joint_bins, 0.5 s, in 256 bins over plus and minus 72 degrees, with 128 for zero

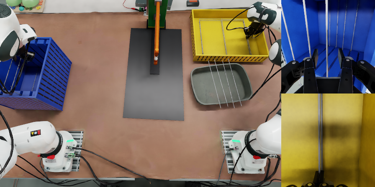R joints -6 57 -10 -70 7 125 -14, 727 -694 25, -3 -3 -100, -4 -100 3, 4. L joints 15 -30 -10 -148 23 119 -3, 383 648 329, 1 44 -90, -4 -90 -44, 45. Camera -48 32 1041, 33 3 -94, 0 -100 -3

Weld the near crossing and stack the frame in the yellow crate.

128 128 128 128 128 128 128 51 128 128 128 128 128 128 128 0
